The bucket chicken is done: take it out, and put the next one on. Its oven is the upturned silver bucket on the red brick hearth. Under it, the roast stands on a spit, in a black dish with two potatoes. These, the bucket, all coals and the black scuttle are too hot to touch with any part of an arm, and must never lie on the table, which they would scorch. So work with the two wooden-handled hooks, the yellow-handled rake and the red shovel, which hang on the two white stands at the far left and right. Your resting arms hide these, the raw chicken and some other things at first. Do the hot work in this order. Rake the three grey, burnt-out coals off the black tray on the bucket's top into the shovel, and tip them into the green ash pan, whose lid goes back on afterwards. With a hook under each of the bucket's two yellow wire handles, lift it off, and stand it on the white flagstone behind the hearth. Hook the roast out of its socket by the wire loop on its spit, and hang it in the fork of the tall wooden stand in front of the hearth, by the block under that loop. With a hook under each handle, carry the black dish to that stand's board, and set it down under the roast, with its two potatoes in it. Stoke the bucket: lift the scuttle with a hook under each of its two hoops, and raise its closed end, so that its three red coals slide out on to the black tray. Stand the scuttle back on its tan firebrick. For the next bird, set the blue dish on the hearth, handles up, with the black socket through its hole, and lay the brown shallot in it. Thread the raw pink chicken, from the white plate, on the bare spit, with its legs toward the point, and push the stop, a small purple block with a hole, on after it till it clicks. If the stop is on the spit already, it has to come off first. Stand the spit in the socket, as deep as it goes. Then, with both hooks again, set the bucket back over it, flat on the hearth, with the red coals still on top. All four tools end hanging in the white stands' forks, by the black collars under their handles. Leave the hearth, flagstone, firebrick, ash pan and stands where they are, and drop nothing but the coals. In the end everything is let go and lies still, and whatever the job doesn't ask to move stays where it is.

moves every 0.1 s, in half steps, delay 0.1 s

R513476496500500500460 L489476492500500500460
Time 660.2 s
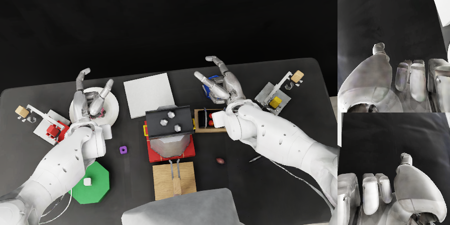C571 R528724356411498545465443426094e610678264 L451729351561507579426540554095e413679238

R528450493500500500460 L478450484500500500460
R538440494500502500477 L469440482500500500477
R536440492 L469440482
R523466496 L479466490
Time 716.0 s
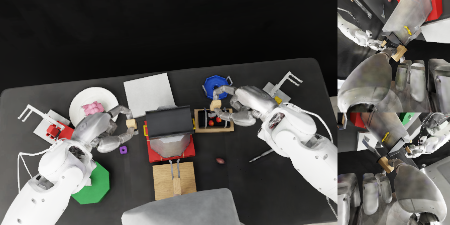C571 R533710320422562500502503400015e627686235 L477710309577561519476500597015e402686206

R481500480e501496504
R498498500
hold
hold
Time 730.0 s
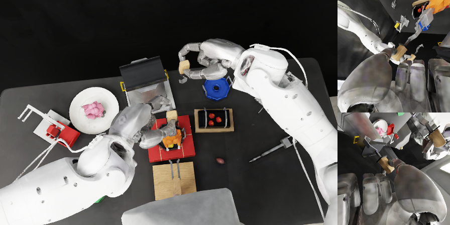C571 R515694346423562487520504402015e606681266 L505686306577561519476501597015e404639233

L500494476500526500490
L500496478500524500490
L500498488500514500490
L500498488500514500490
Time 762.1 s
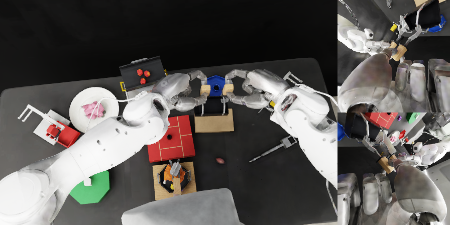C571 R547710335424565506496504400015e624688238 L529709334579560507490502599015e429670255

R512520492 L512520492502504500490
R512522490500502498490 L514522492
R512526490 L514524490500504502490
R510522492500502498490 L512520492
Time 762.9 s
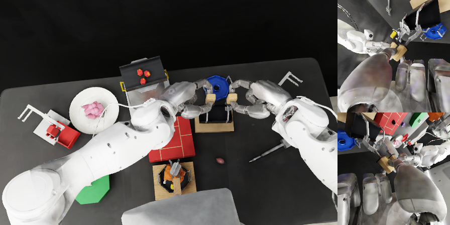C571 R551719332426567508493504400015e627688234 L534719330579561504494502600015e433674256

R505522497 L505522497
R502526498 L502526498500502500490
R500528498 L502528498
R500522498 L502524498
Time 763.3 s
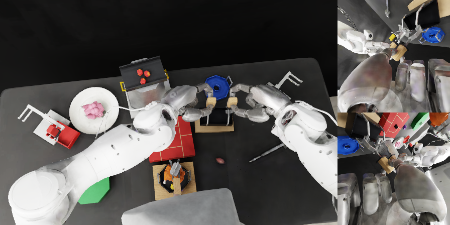C571 R552724331426567509493505400015e626688233 L535723330579561503494502600015e435676256

R500522500 L500524498
R500526500 L500526500
R498526500 L500526500
R498522500 L500524500
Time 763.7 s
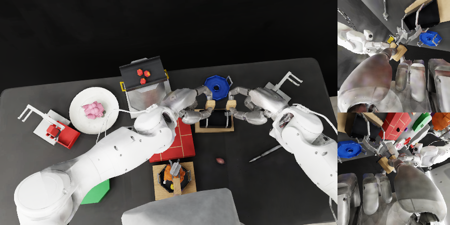C571 R552729331426567509493504400015e625690232 L535728330579561503494502600015e436678255

R500520500 L500522500
R512516500 L490516500
R520512500 L478512500
R524512500 L473510501
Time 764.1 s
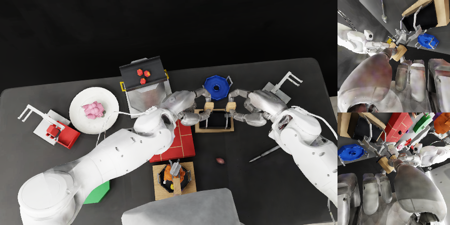C571 R553732331426567508493505400015e625691232 L533732330579561503494502600015e436680255

R522472502 L478470500
R520430501 L480432499
R512406500 L485404503
R504398499 L493394503
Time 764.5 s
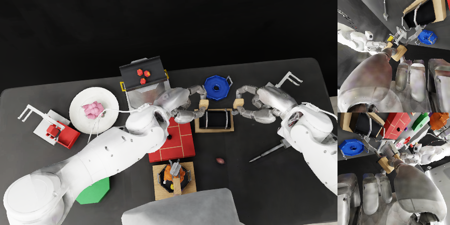C571 R557723331426567509493505400015e628686231 L529723330579561503495502600015e431676254

R523410506 L471400501
R542424514 L444410496
R550436517 L425418497
R553440520 L421422496
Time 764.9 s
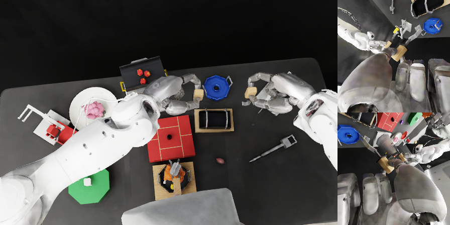C571 R563705333426567509493504400015e633677231 L522703329579561503495502600015e422666251

R557440520 L418424496
R557440520 L419422496
R555440520 L419420496
R555440520 L419422496
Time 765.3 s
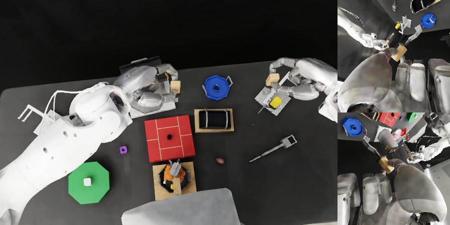C571 R575692337426567508493504400015e635671232 L505686328579561503495502600015e411658243

R555440520 L419422496
R555440520 L422422494
R530464511 L454454496
R508490503 L488488500
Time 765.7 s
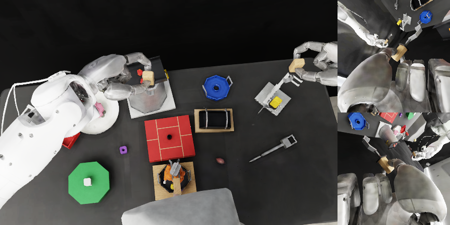C571 R586681341426567509492505400015e635668235 L490671327579561503494502600015e404653235

hold
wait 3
R508514514502508500490e496512499
R534552547505530505490e486548498
R572606576507556507490e469590491
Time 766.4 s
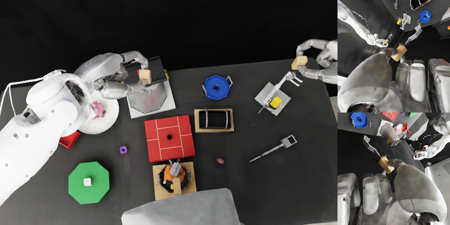C571 R589682344427566514486506401015e634671234 L489670327579561503494502600015e404652234

R610656570505574509490e454614476
R636680534498580510490e446614458
R633676495493572507490e450594451
R591622479491548505490e464558463
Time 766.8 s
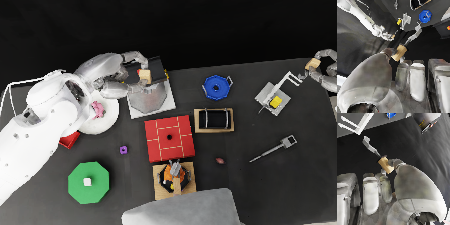C571 R617718354445563555433506426015e626691229 L489670327579561503494502600015e404652234

R535550488495520503490e485522483
R507508497
hold
hold
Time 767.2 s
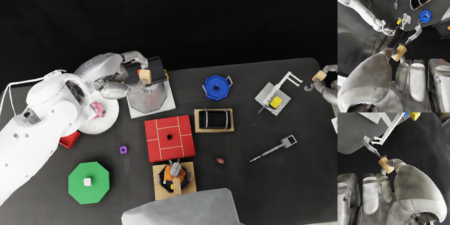C571 R621724352449563558427503432015e622696225 L489670327579561503494502600015e404652234

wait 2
L498500502e500504500
L493500507503498496490e498512498
L485504516503494494490e499524496
L473506524503490492490e499538494
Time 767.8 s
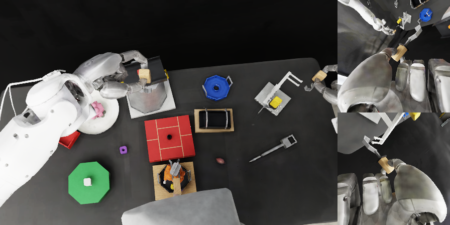C571 R621724352449563558427503432015e622696225 L488670328580560505493501600015e404654234

L463512528504486489490e498548489
L447520533502480488490e497554483
L431526537502476488490e498560477
L413536535502472488490e499566469
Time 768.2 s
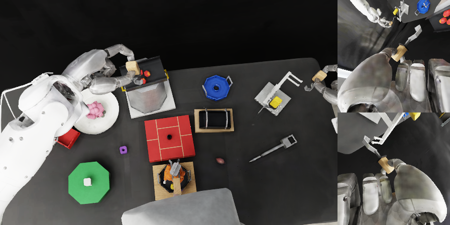C571 R621724352449563558427503432015e622696225 L479672334583553516482499598015e403664231

L393548534500468488490e499568461
L375560529498464489490e500564455
L359572518497460493490e501562447
L347582504494458497490e502558441
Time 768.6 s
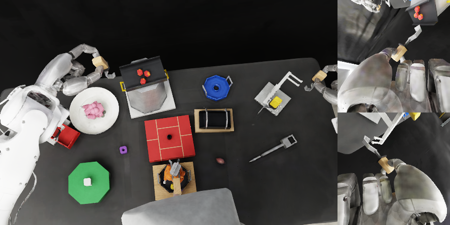C571 R621724352449563558427503432015e622696225 L456682341581546537458500591015e403678223

L337590490492456499490e503550438
L332592475491456503490e501542435
L330592460489458504490e502534433
L337588447489462506490e503526436
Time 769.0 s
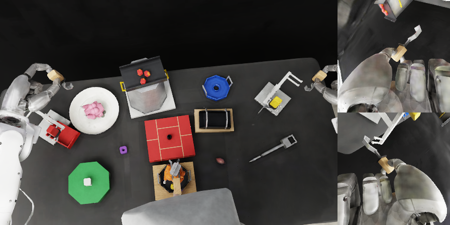C571 R621724352449563558427503432015e622696225 L416702337563549561429504570015e404688209

L349580437488464508490e503518440
L365570434488468510490e502512443
L384558435488472510490e502508452
L406542443490478508490e501504462
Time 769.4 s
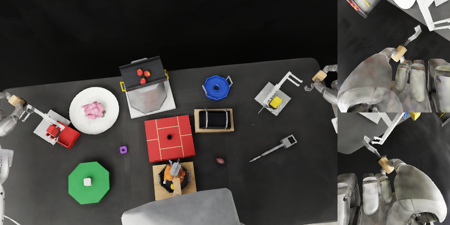C571 R621724352449563558427503432015e622696225 L391715326545557569415504553015e404691198

L431530455493484507490e501502472
L458518472495490503490e501500484
L484508489e499500494
L494502497
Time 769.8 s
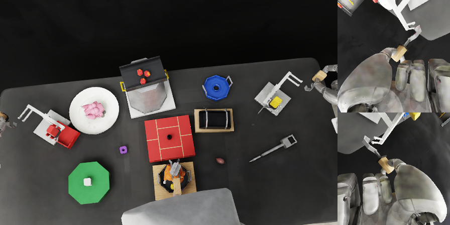C571 R621724352449563558427503432015e622696225 L379720318536561570410502544015e405692193

hold
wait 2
R500508500 L498510500
R500516500 L500520500
R500518502 L502524500
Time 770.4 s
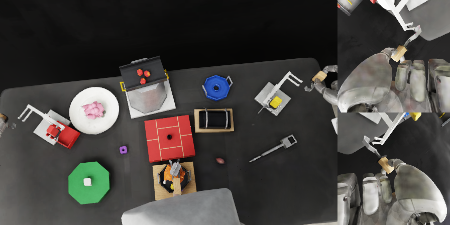C571 R622725352449563558427503432015e622697225 L378722318536562570410503544015e405692193

R500516502 L500524500
R498516500 L500524500
R498518500 L500524500
R500518502 L500524502
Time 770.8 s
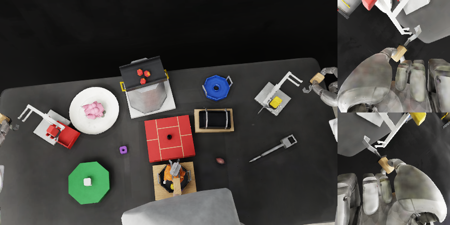C571 R622730352449563558427503432015e621698226 L378727318536562570410503544015e406694194

R500518502 L500522502
R498518502 L502522502
R498518500 L502524502
R496518501 L504524503
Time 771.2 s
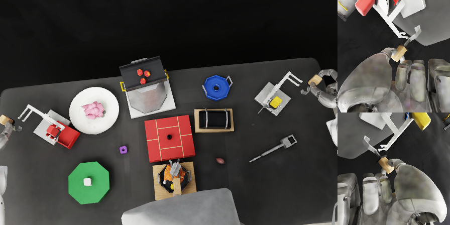C571 R622733352449563558427503432015e620698227 L378732318536562570410503544015e407696195

R493518505 L503522505
R490516508 L506520509
R488516510 L508518514
R486514512 L509514516
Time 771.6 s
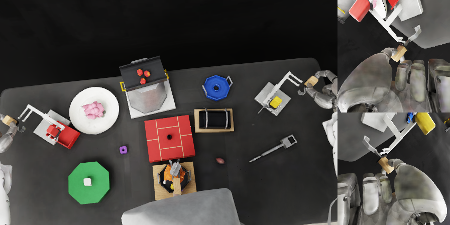C571 R620737354449563558426503432015e618700229 L379737320536562570410503544015e409698198

R483512513 L511512518
R483506515 L513506520
R481502517 L513502520
R481500517 L511500520
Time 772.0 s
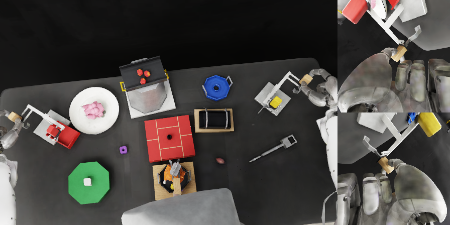C571 R616739357449563558427503432015e616701232 L382738324536561570410503544015e411699202

R481500517 L513500520
R483502517 L513502520
R481502517 L513502520
R488508510 L506508513
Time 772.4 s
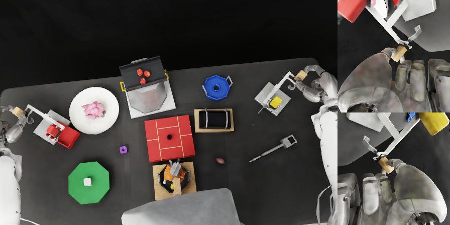C571 R613739360449563558427503432015e614701234 L384739328536561570410503544015e412700205

R495514503 L501516504
R498510500500500500535 L502512500500500502535
R498504500500500500535 L502502500500500502535
R500502500500500500527 L500500500500500500526
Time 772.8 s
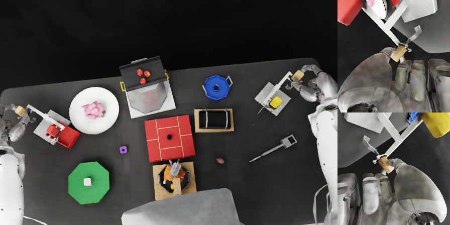C571 R612741360449563558426503432029e613702235 L385741329536562570410502544030e413701207

R500500500500500500505
hold
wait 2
R496454501 L504452501
R494406501 L506406501
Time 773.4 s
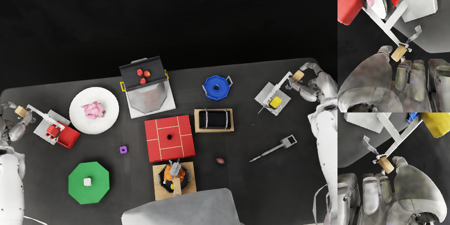C571 R612739361449563558426503432044e613702235 L385739329536562570410502544044e413700206

R465402500502500500485 L532402504500500502531
R433418498500500500485 L563418509500500502531
R423424499500498500494 L575424511500500500516
R423422501 L577422512
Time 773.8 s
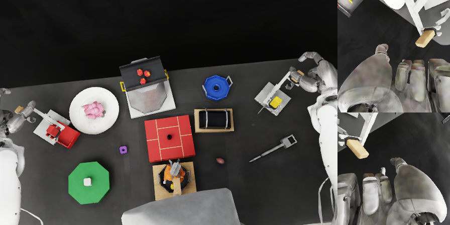C571 R600717361449563559427504432031e616700233 L397717331535562570410502544074e410698203

R455456500 L543456508
R488488500 L510490502
hold
hold
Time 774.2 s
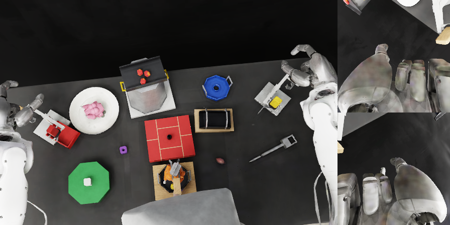C571 R595712361448562559427504432031e615701235 L402712332536561570410502544074e410698204

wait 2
R487516504496498497500e493502507
R454556510486488489500e477508524
R410600515476476475500e457512547
R374626514470464464500e440510567
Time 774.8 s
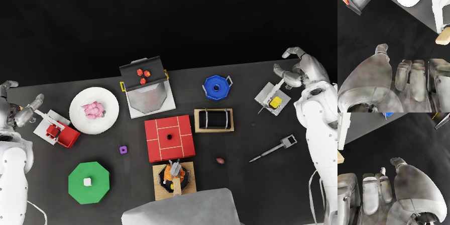C571 R588721362450570550432503427031e611701239 L402712332536562570410502544074e410698204

R353630507465454455500e425502580
R354614499467450447500e418490585
R375588494470452442500e418478583
R407558496478458441500e426472572
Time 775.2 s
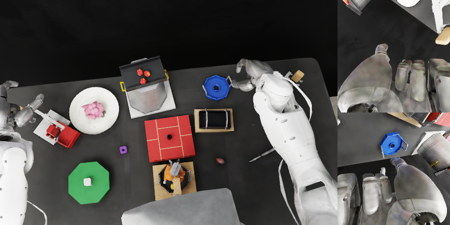C571 R560748362470594514460501408031e597701254 L402712332536562570410502544074e410698204

R443528500486470451500e442472555
R471510501493482468500e464480532
R489500504498494487500e485492514
hold
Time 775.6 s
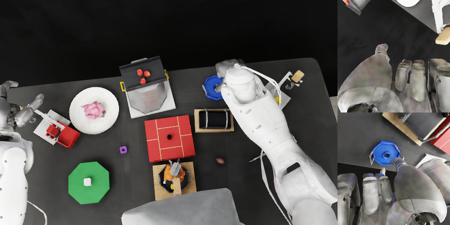C571 R549754362498600502479501402031e586697264 L402712332536562570410502544074e410698204

hold
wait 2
R500510500
R500520500
R498524500
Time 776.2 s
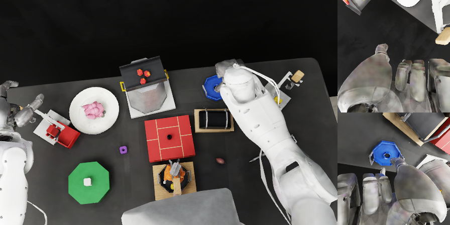C571 R549756362498600501479501402031e586696265 L402712332536562570410502544074e410698204

R498524500e505490507
R498522500e506486509
R504518503
R500520500
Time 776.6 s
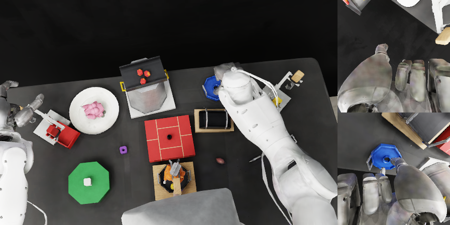C571 R549760362498600501479501402031e585695265 L402712332536562570410502544074e410698204

R498522500
R500522502
R500520502
R498510502502498500482
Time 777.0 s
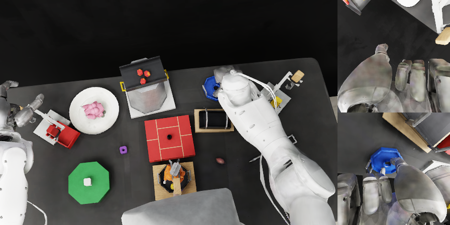C571 R549765362498600501479501402031e583695266 L402712332536562570410502544074e410698204

R498502500500498500482e505494505
R500500500500500500492e505492505
R502500500500500500492
R502500500500500500492
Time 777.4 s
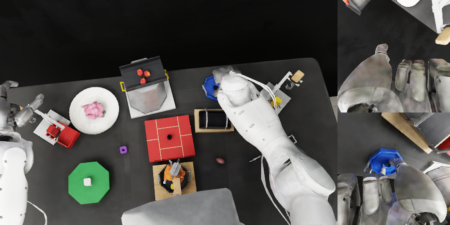C571 R548766362498600501479501402024e584694266 L402712332536562570410502544074e410698204

R502478500
R500456500
R502446502
R502446500
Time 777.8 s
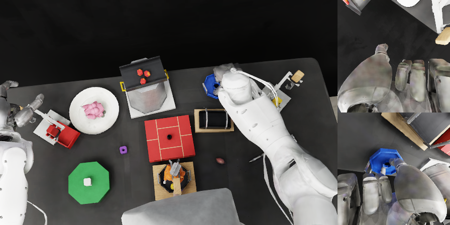C571 R548760362498600501480501402024e586694266 L402712332536562570410502544074e410698204

R502468500
R502492500
hold
hold
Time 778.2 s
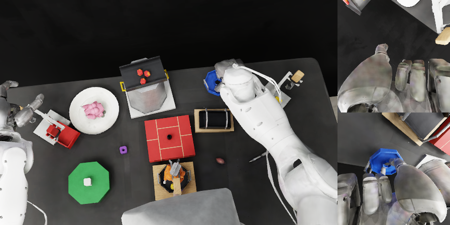C571 R548754362498600502479501402024e589693266 L402712332536562570410502544074e410698204

hold
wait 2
R489496496502496500490e502500500
R456486484504486499490e506498499
R417478463506472499490e510494500
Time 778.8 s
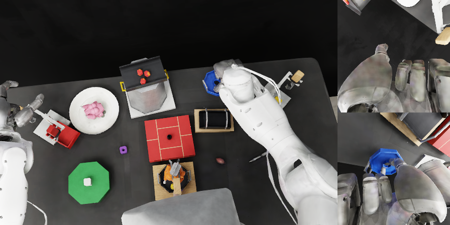C571 R544753361498600503484502401024e590693266 L402712332536562570410502544074e410698204

R388476434506460499490e516492501
R375484401504454499490e520492500
R378496371500452498490e520492500
R394506351496454499490e521492498
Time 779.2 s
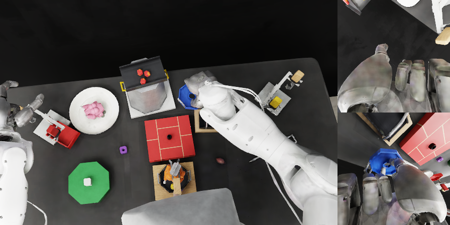C571 R521750344498600505513505401024e592691266 L402712332536562570410502544074e410698204

R418510352492460501490e519492497
R447510375492468501490e514492498
R473506424496480499490e508494499
R491502472498494500490e502498500
